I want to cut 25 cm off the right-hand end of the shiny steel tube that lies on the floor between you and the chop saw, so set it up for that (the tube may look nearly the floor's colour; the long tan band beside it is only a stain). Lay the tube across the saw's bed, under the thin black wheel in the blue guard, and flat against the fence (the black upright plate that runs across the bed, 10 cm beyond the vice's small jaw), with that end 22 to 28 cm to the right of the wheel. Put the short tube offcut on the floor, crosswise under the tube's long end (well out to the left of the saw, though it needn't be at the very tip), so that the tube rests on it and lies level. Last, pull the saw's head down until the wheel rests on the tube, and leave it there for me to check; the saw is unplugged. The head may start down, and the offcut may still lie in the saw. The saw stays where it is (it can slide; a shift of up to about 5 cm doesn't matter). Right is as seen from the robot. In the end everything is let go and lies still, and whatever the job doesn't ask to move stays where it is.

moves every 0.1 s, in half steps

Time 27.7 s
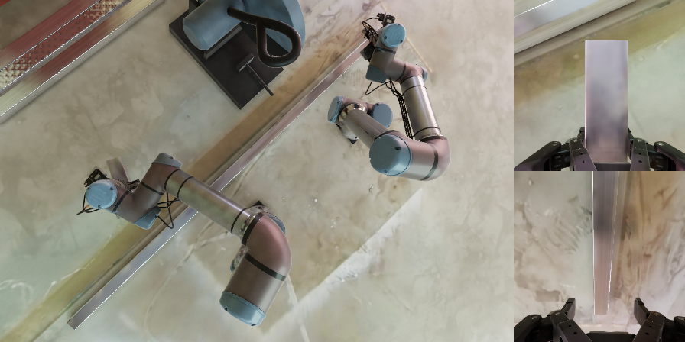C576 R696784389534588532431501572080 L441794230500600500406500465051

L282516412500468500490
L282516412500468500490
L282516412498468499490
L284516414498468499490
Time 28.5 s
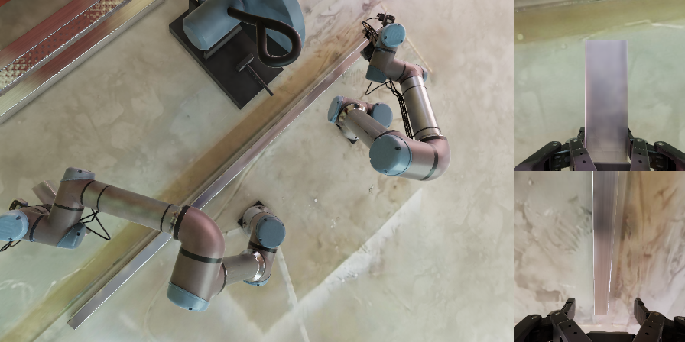C576 R696784389534588532431501572080 L388796210500600500419500441051

L290522415500470500490
L325550428500474500490
L358578440500478500490
L409598459498486499490
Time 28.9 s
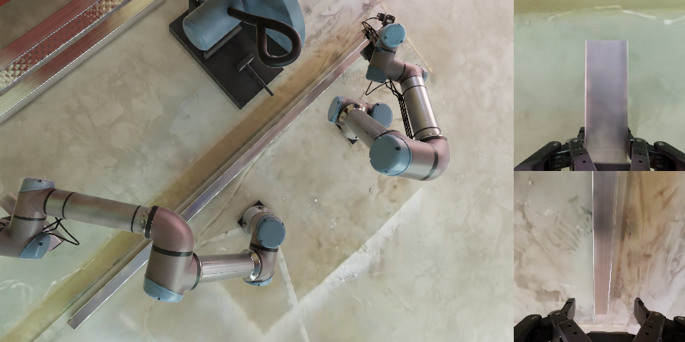C576 R696784389534588532431501572080 L365800202500600500426500433051

L445610473498492499490
L472596485
L487580491
L495556494500498500528
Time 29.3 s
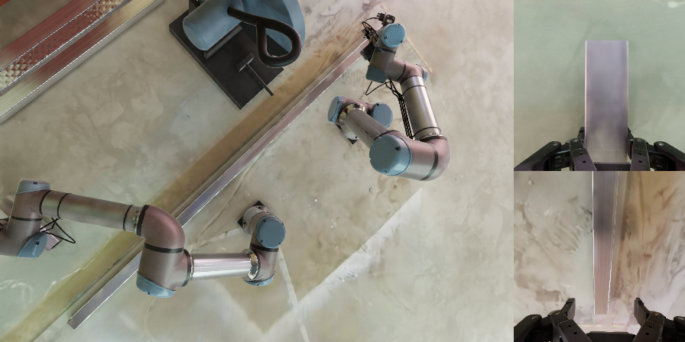C576 R696784389534588532431501572080 L360811200500600500428500431051

L498536496500498500528
L501524496501500498528
L501516496501500498528
L502512497501500498525
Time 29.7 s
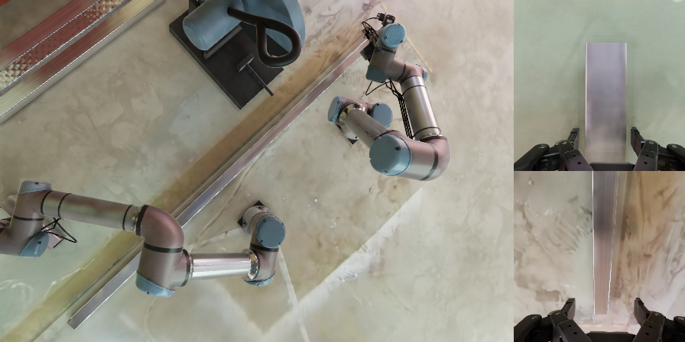C576 R696784389534588532431501572080 L360814199500600500428500431075

L501510498498500499509
L501508498
L501506498
hold
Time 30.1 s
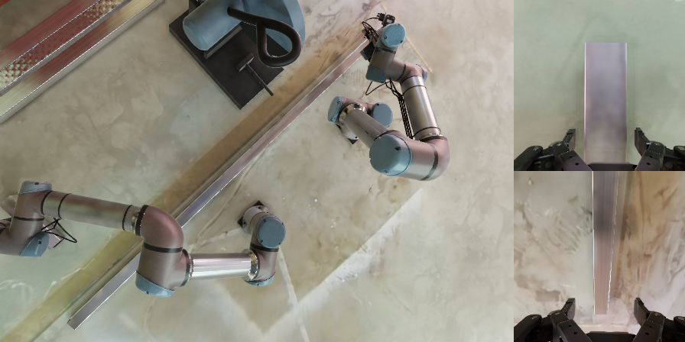C576 R696784389534588532431501572080 L360815199500600500428500431080

hold
hold
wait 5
L500480500
L500462500
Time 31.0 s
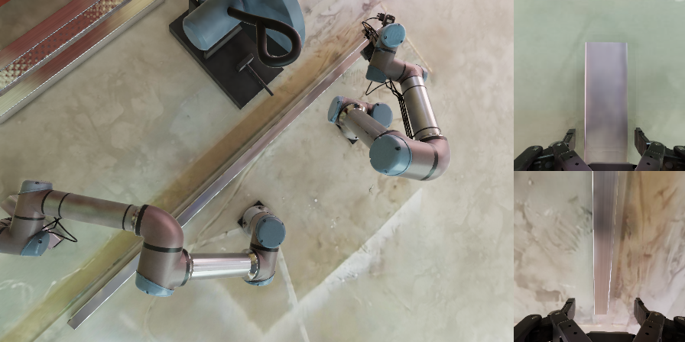C576 R696784389534588532431501572080 L360815199500600499428500431080

L500422500
L497384500
L525352503502508501500
L552332503502518501500
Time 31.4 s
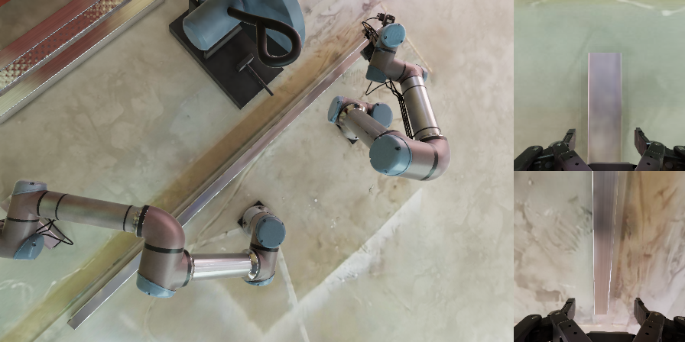C576 R696784389534588532431501572080 L361804199500600499427500431080

L604358506502534501500
L650392507502548501500
L686432508500558500500
L708460509500566500500
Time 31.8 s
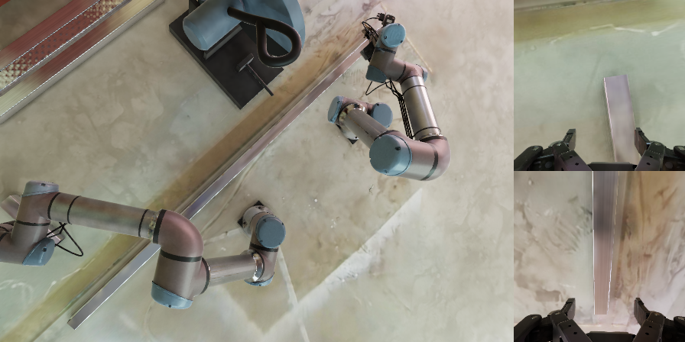C576 R696784389534588532431501572080 L376790200500600500416500445080

L721478508500568500500
L726486507500570500500
L728490509500570500500
L729492507500572500500
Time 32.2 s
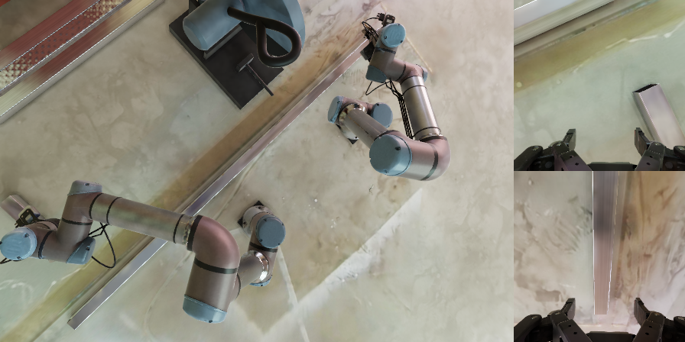C576 R696784389534588532431501572080 L403788201501600500404500471080

L729494507500572500500
L729494507502572501500
L728496509502572501500
L728496509502572501500
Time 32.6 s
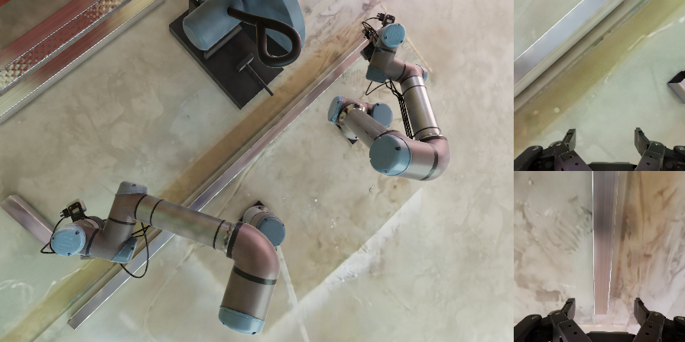C576 R696784389534588532431501572080 L430787202500600500400500501080

L727496510500572500500
L728496509500572500500
L726496507500572500500
L726496507500572500500
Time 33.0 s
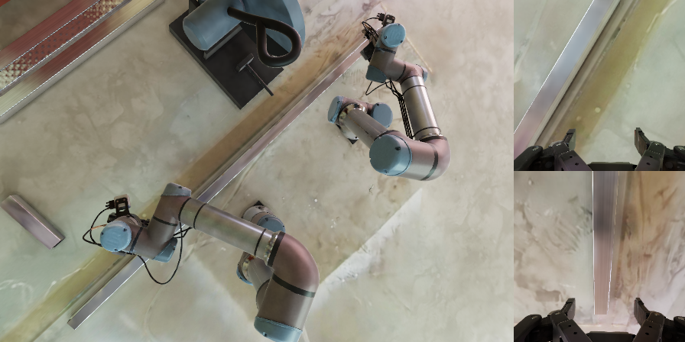C576 R696784389534588532431501572080 L458786204500600500405500531080

L725498506500572500500
L723498508500572500500
L707498506500566500500
L691500504500560500500
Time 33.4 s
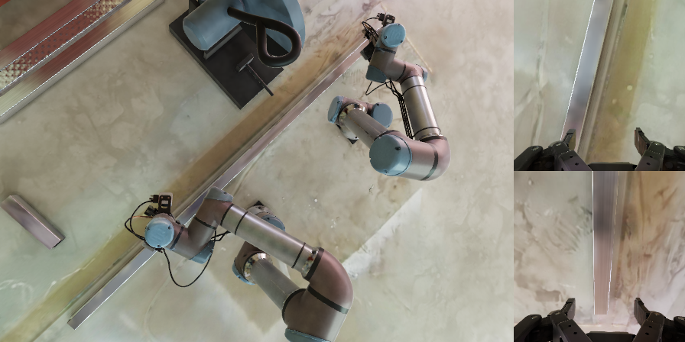C576 R696784389534588532431501572080 L485786205500600500418500557080

L654500502500548500500
L622502501500538500500
L580502501500526500500
L549500501500516500500
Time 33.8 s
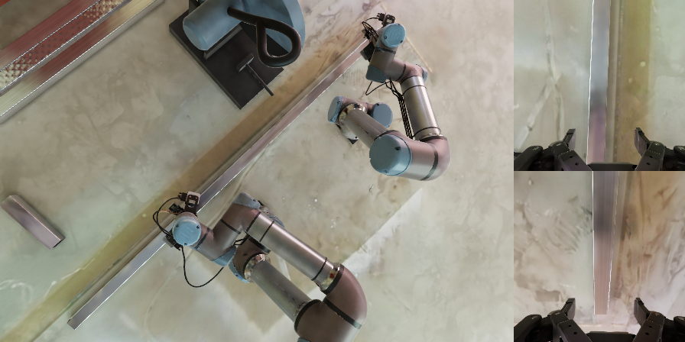C576 R696784389534588532431501572080 L500786206500600500429500570080

L524500500500508500500
L513500499
L506500499
hold
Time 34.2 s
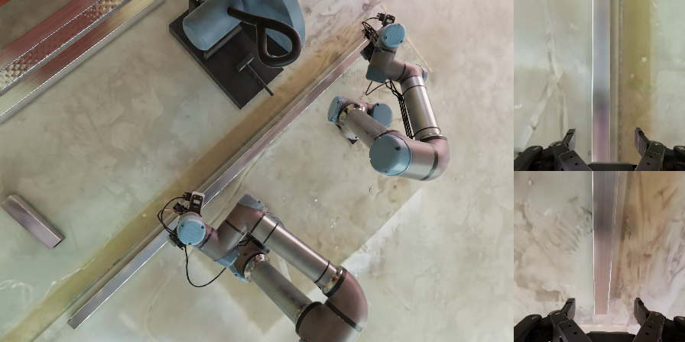C576 R696784389534588532431501572080 L503786206500600500431500572080

hold
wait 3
R506514505494500508500 L500514500
R512526511487500515500 L500530500
R527556524473500530495 L501562498500500500494
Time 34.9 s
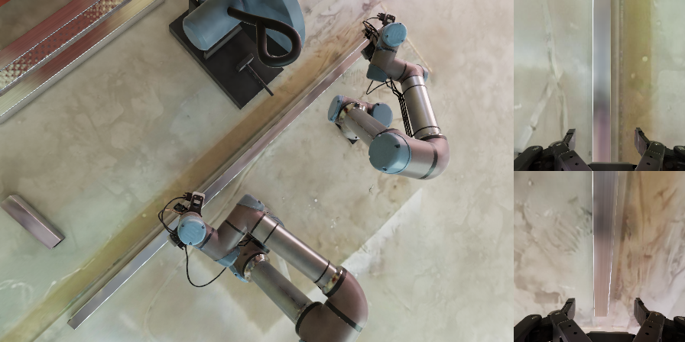C576 R696786389532590530431500572080 L503787205500600500431500572080

R539582535460500542495 L502590497500500500494
R550612543449500554489 L504618495500500500487
R557636551440500563489 L504636495500500500487
R547640541453500552484 L502632494500500500484
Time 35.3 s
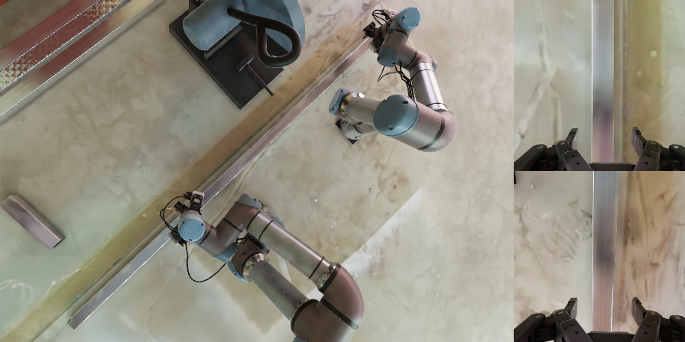C576 R701798394513598511430501572073 L503800205500600500431500572071

R533638529468502538485 L501622496500500500486
R520618517481502523489 L502600497500500500491
R511598508491500513491 L502580497500500500493
R505566504495500506493 L501554498
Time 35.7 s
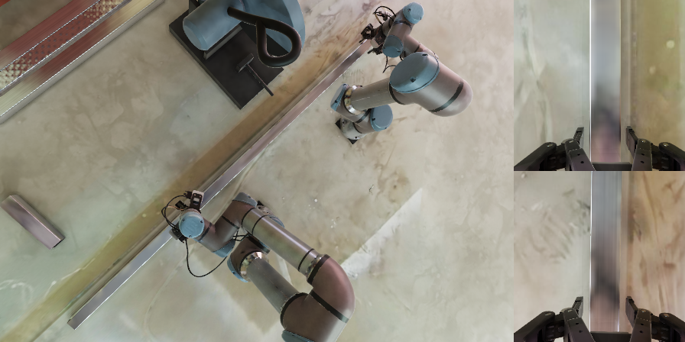C576 R705812397501600501431500572061 L503813205500600500431500572059

R503542500 L501532498
R501520498499500502460 L500516500500500500460
R501508498500500500460 L500506500500500500460
R500500497500500500460 L500498500500500500460
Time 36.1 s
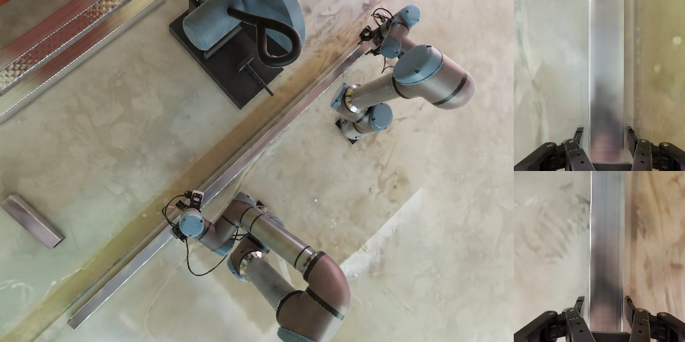C576 R705816397500600500431500572051 L503816205500600500431500572053

R498496499500500500460 L500494500
R498488499500500500460 L500486500500500500460
R498480499500500500460 L500480500500500500460
R498470499500500500460 L498468503502500501460
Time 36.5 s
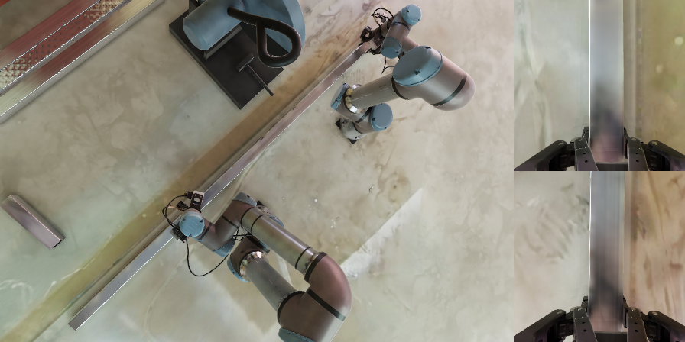C576 R705815397500600500431500572042 L504815204501600499431501572042

R498462499500500500460 L495458504502500501460
R498456499 L495452504
R498452499 L495448504
R500458500 L495454504
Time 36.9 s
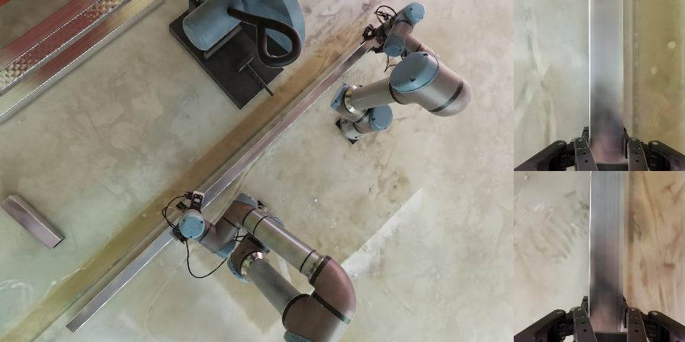C576 R705810397500600500431500572042 L504810204501600499431501573042

R500464500 L496460505
R500474500 L496470505
R500484500 L496480505
R500490500 L495486506
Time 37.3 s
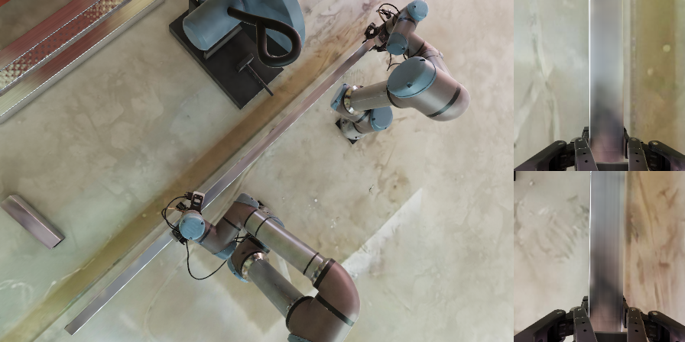C576 R705807397500600500431500572042 L504807204501600499431501573042

R500494500 L495492506
L495494506
L495494506
L495494506
L495494506
L496494505
L496494505
L495494504
L495494504
L494494505
L494494505
R488492499 L485488504
R478486496 L474482501
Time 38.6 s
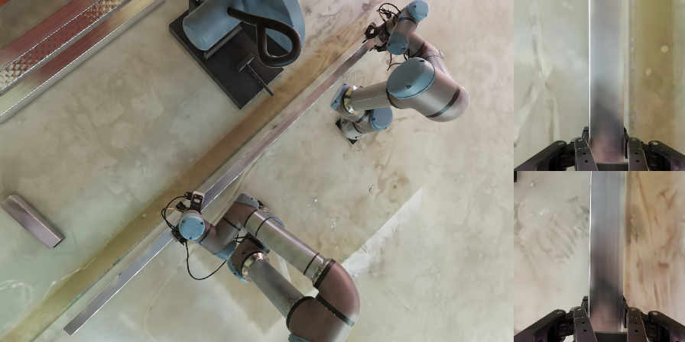C576 R705806397500600500431500572042 L503806204501600499431501573042

R456470493498500499490 L452468495
R437458489 L435458491498500499490
R407442482495500496490 L408442483498500496490
R385430479495500496490 L385430479496500495490
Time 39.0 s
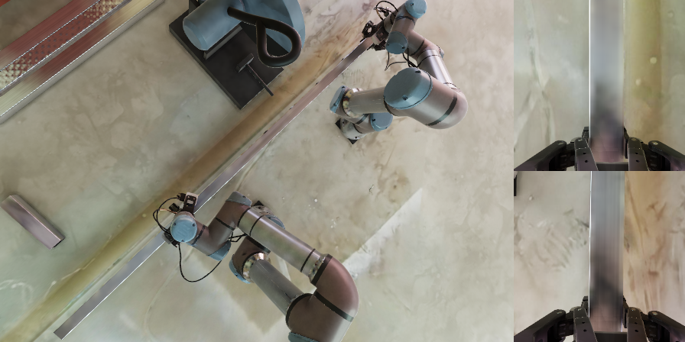C576 R697801396500600499431501572042 L496801203501600499431501573042

R357422473494500495490 L359422473495498494490
R337418469493500493490 L339420468495498494490
R321426465493500493490 L322426463492498494490
R312432461491500491490 L312434461492500494490
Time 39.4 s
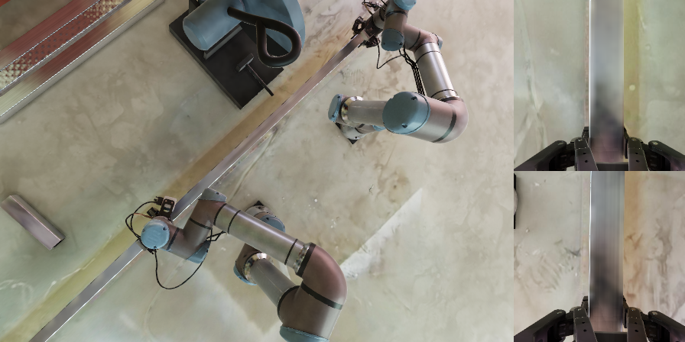C576 R679792393503600496431505572042 L478792200504600497431505572042

R304448460491500491490 L306450459490500493490
R300458460491500491490 L301462458491500491490
R297472457490500490490 L298474456490500490490
R294480458490500490490 L295482456490500490490
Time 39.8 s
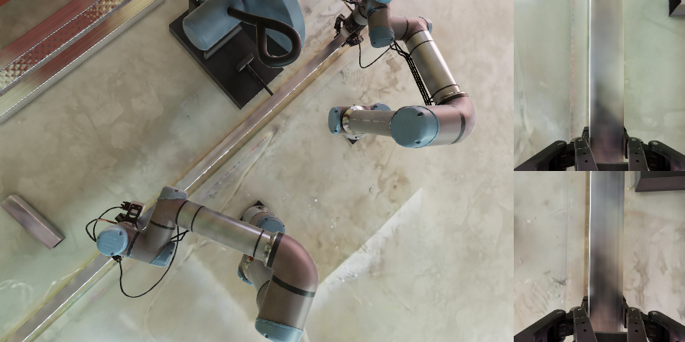C576 R655787388506600492431510572042 L454786196507599493431510572042

R294486458490500490490 L295488456490500490490
R294490458490500490490 L295490456490500490490
R303492459491500491490 L304492458490500490490
R310492462491500491490 L314494457490500493490
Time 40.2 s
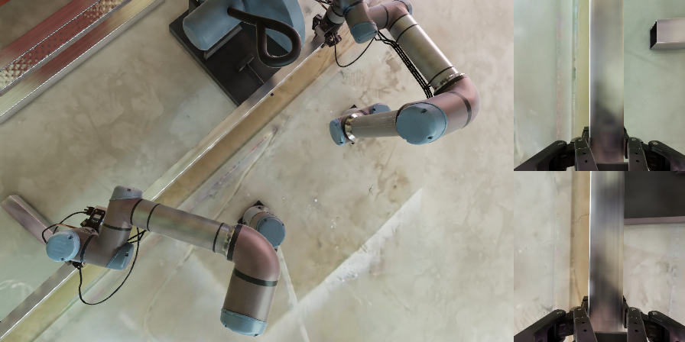C576 R631785383510599488432516571042 L430785191511599489432516571042

R334494467493500493490 L338494462490500493490
R355494472493498493490 L358496467492500494490
R386496477495500494490 L389496472494500495490
R411496483496500495490 L415496478495500496490
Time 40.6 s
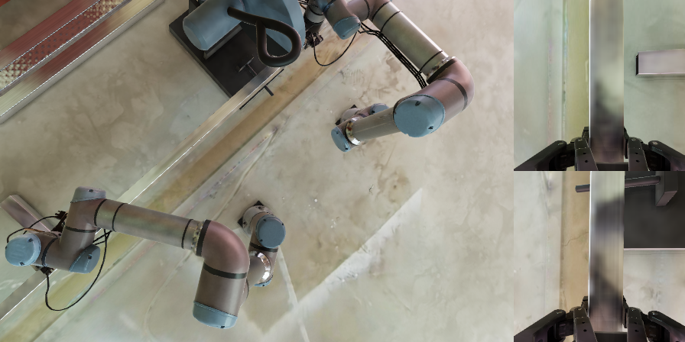C576 R613784380513598485432520571042 L412784187514598486432520571042

R442498488 L444498485
R465500494 L465498490
R481500496 L480498493
R490500497 L491498496
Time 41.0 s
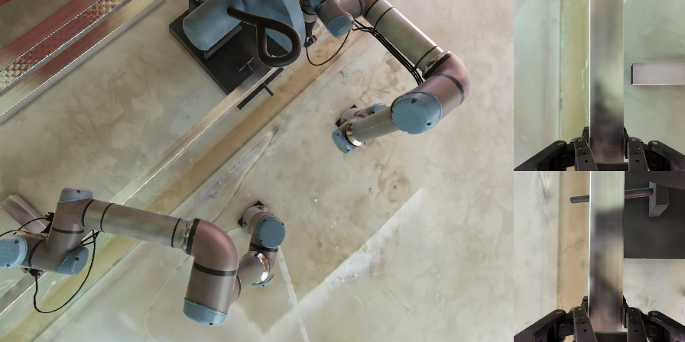C576 R608784379514598485432521570042 L407784186515598485432521571042

R496500499 L495498496
R497502500 L497498498
hold
hold
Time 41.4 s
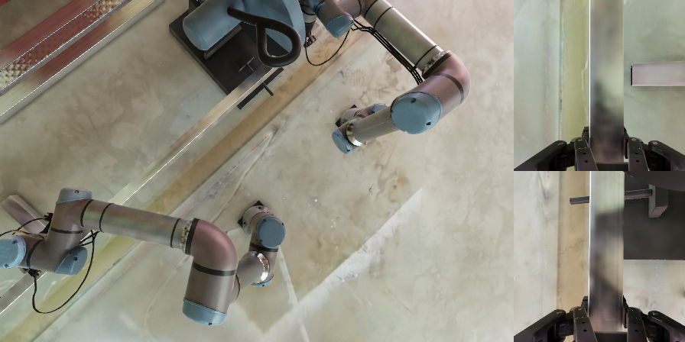C576 R607784378515598484432521570042 L406784186515598485432521571042

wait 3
R490502510 L493502507
R483504517 L484504516
R465510534 L466508530
R451514548 L451512544
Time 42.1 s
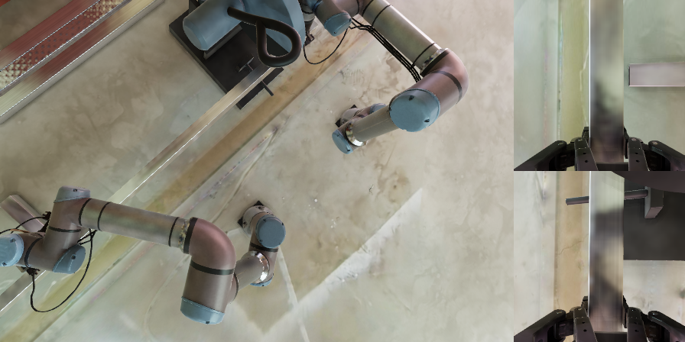C576 R605785380514598484432521570042 L404784187515598485432521571042

R438518562 L439516557
R431520569 L432518567
R426522575 L427520574
R426524580 L424522578
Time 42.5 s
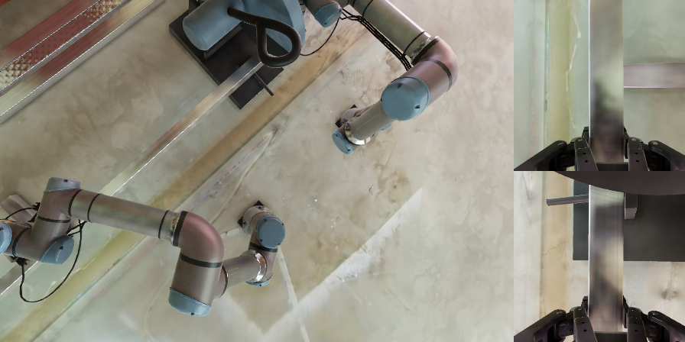C576 R597787388514598485432521570042 L397787195515598485432521571042

R426524580 L423522580
R426524580 L423522583
R426524580 L423522583
R424524581 L423522583
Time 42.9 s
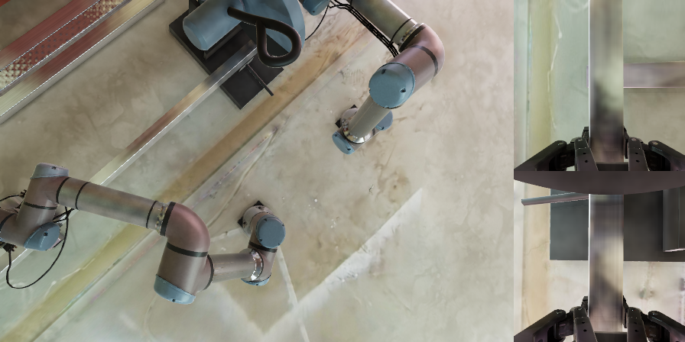C576 R587790398514598485432521570042 L387789204515598484432521571042

R433534573507500507490 L430532573507500507490
R441542566513500512490 L439540564515500513490
R454552551520500520490 L453548552522500521490
R464556540527500524490 L461554541527500524490
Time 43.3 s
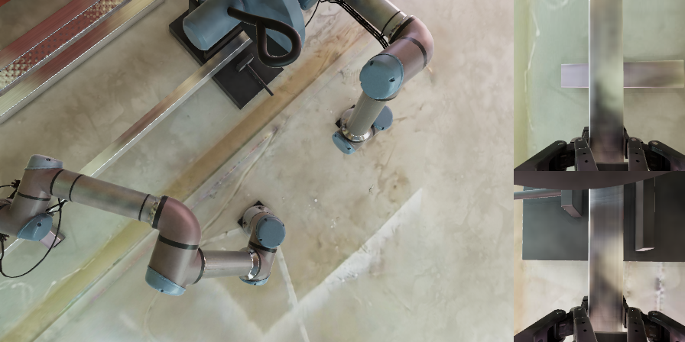C576 R579794406510599489431514571042 L379794212510599489432515571042

R472558532524500522490 L469554532525500523490
R476556527520498520490 L475546529522500521490
R480542525515500513490 L476532527516500516490
R481532523509500509490 L479524526510500510490
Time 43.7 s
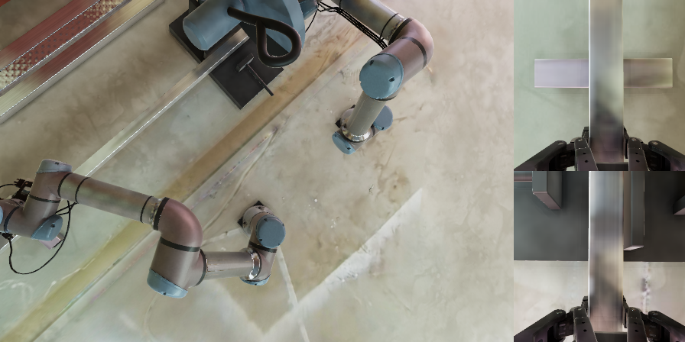C576 R576801410501600499431502572042 L376801216502600498431503572042

R487522515504500505490 L484512518505500506490
R493514510 L488506513
R498508506 L493506510
R499504504 L495502506
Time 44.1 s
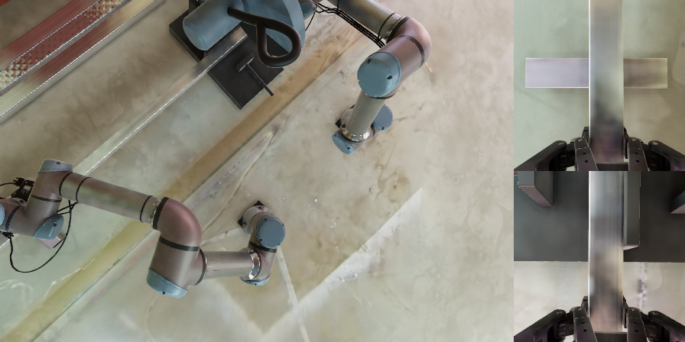C576 R575803411500600500431500572042 L375802217500600499431501572042

L498500506
L498500506
L499498504
L499498504
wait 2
R500498503501500498530 L500498503500500500530
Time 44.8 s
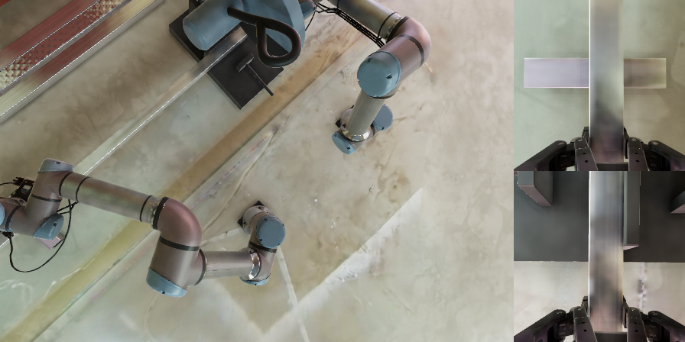C576 R575803411500600499431500572042 L374802217500600499431500572042

R500498503501500498530 L500498503500500500530
R500498503501500498530 L500498503500500500530
R500498503503500500530 L500498503500500500530
R500482500500500500528 L502482501501500498526
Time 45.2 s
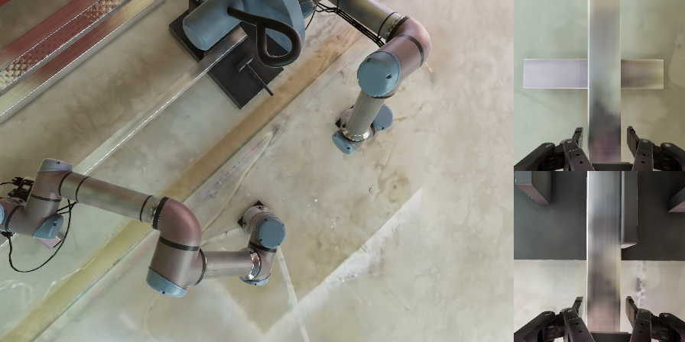C576 R574803412500600500431500572066 L374801218499600500431500572067

R504466498500500500511 L504466501501500498509
R506424499 L504422501
R508384503 L504382501
R520344497500496507500 L518340498
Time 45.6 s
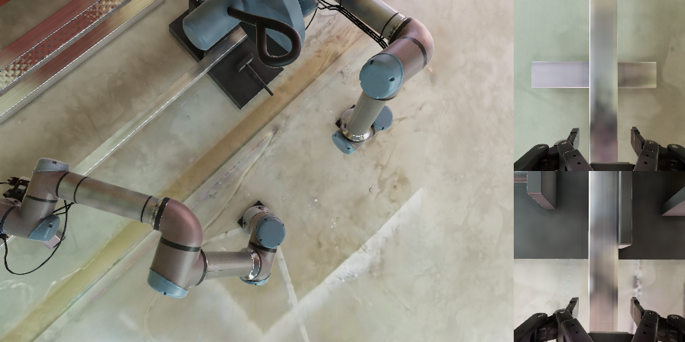C576 R575796412500600500431500572072 L374793218500600500431500572071

R530314489499494512500 L535310496
R547300469500490524500 L567300492
R562296451502486536500 L595298487
R579300431502482548500 L613318487
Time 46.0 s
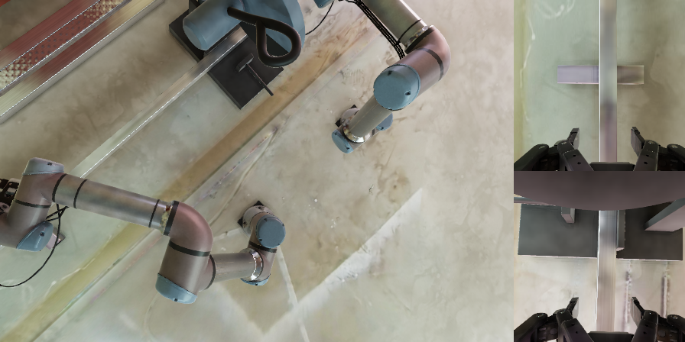C576 R580772410491600500429493570072 L380769217499600500431500572071

R591308415502478556500 L622336484
R598312405503476561500 L607374485
R600316399503474564500 L590402488
R599318396505474565500 L562438493
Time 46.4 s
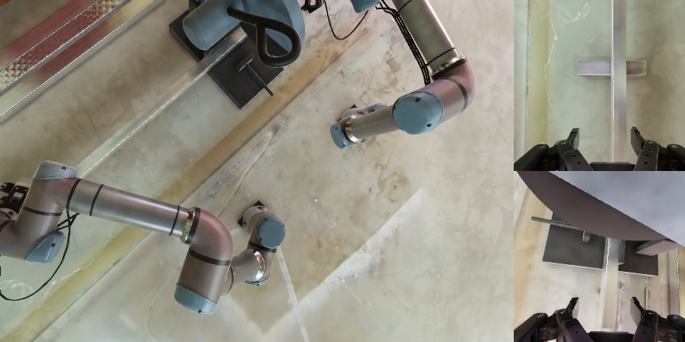C576 R591749400467594499426475563072 L393752215499600500431499572071

R600318395505474565500 L540466496
R595318391505474568500 L523484499
R589316387505474568500 L513496499
R570316378506474571500 L507500500
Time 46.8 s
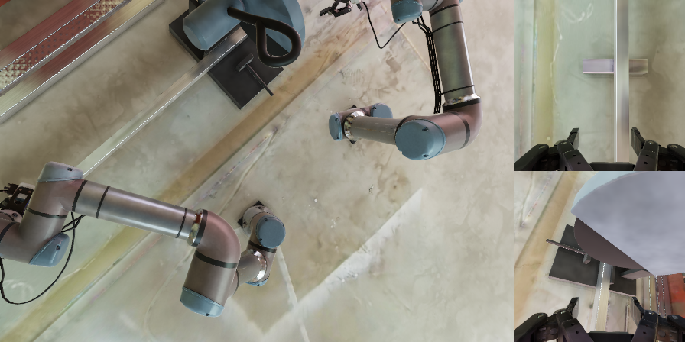C576 R603727387443582495429454554072 L396749215499600500431499572071

R553316368505474572500 L506502499
R518324355505476572500 L504504501
R488330346505476572500 L503504500
R449348338505478568500
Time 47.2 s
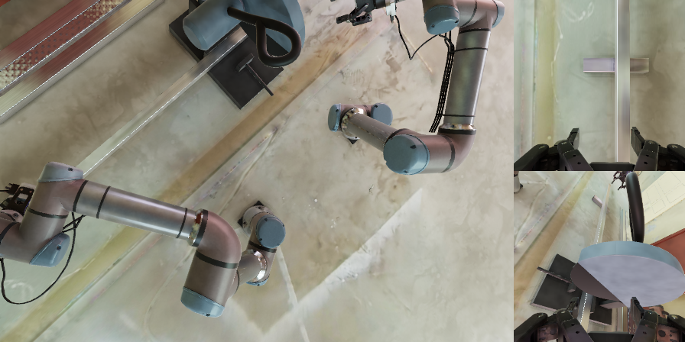C576 R607706370422562488441434545072 L397749215500600500431500572071

R420366334504480562500
R393386337504482557500
R376404340503482551500
R370436362502484541500
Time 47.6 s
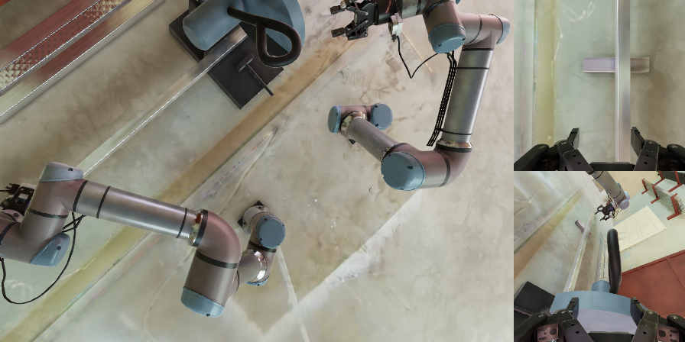C576 R595691352411542483455420540072 L397749215500600500431500572071

R395458395501488530500
R400478413499490522500
R422488434499492514500
R413504443500494510500
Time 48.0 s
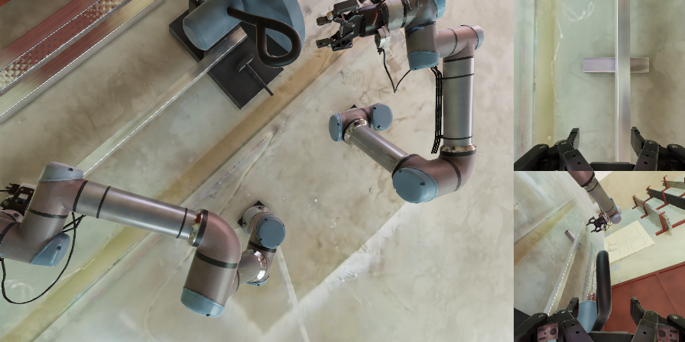C576 R583688341408532479462415537072 L397749215500600500431500572071

R403516450500496507500
R406524460
R413526467
R437520474
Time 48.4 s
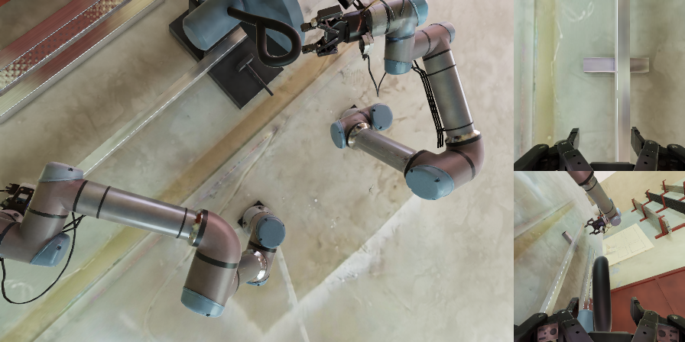C576 R572689337407531478463414536072 L397749215500600500431500572071

R458514482
R477510488
R489508492
R495506494
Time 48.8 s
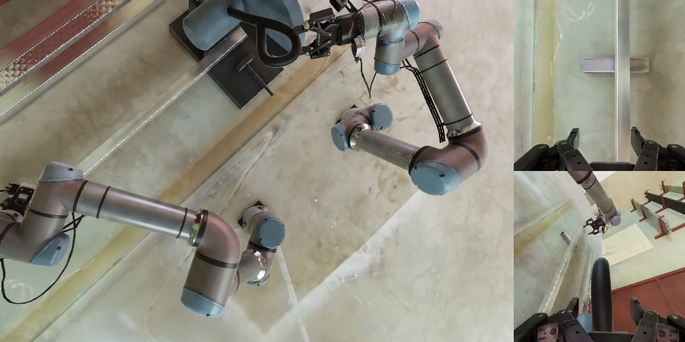C576 R568690335407530478464414537072 L397749215500600500431500572071

R498504496
R500504497
hold
hold
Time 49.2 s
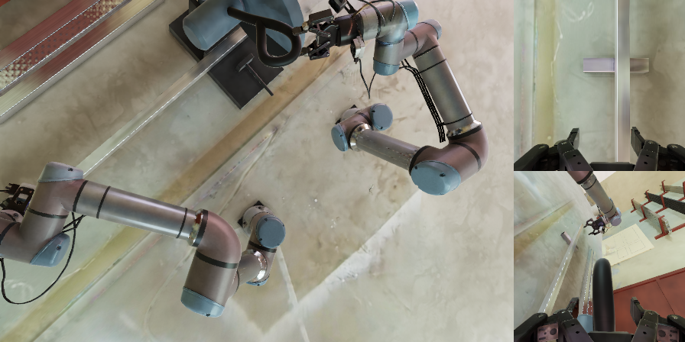C576 R568691335407530478464414537072 L397749215500600500431500572071

hold
hold
hold
hold
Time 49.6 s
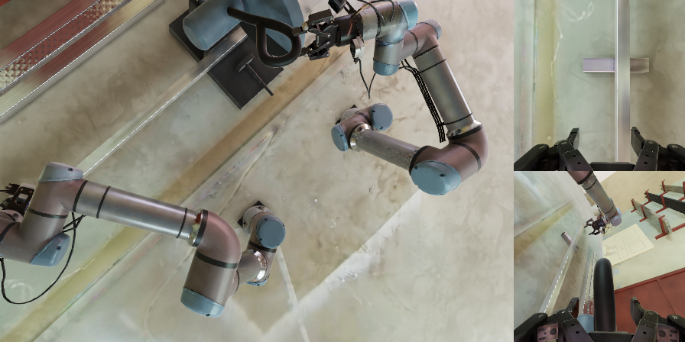C576 R568691335407530478463415537072 L397749215500600500431500572071

hold
R504502498500500500494
R505508496500500500494
R507516493500500500486
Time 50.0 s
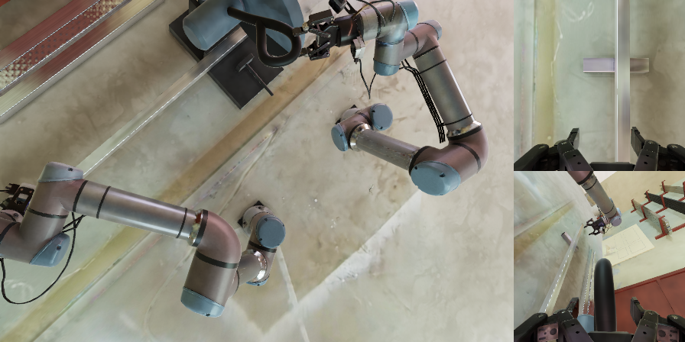C576 R568691335407530478464415537070 L397749215500600500431500572071

R509522491500500500486
R510522490500500500490
R510520490502500501492
R510520490503500502500
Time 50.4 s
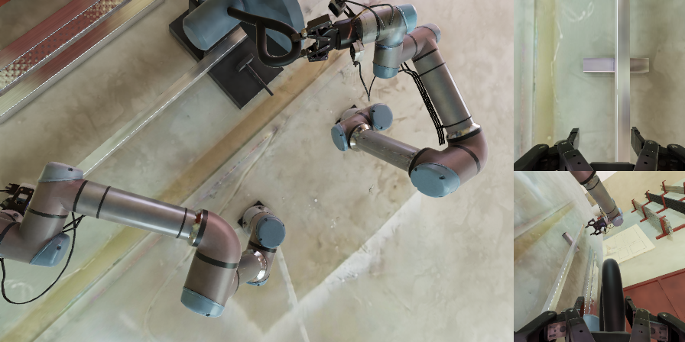C576 R569694334407530478464414537058 L397749215500600500431500572071

R511520488
R512522487504500505500
R513526485505500506500
R518532481507500507500
